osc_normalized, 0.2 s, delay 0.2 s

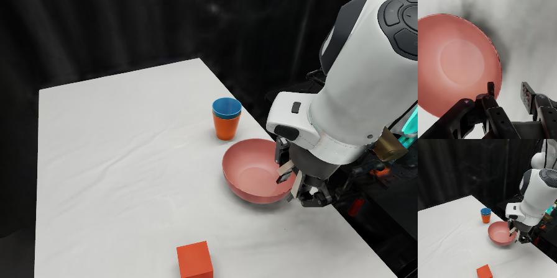R 404 139 100, 1 -23 -97, -4 97 -23, 37. Camera 659 377 522, -27 -68 -68, -93 37 0

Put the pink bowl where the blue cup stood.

[0.000, -0.025, -0.086, 0.000, 0.000, 0.000, 0.16]
